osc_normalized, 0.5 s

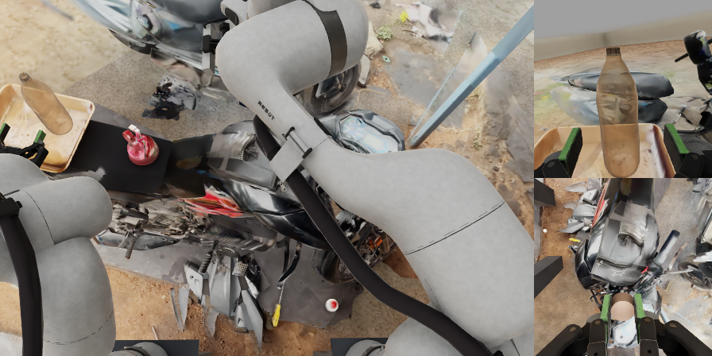R 508 -14 1330, 10 7 -99, 99 5 10, 29. L 599 620 1047, 99 -16 2, -16 -98 -10, 89. Camera 72 1 1928, 40 -3 -92, -1 -100 2

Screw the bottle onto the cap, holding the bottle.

[0.003, 0.003, 0.003, -0.001, 0.001, 0.000, 1.00, 0.018, -0.001, -0.002, 0.001, 0.003, -0.003, -0.97]
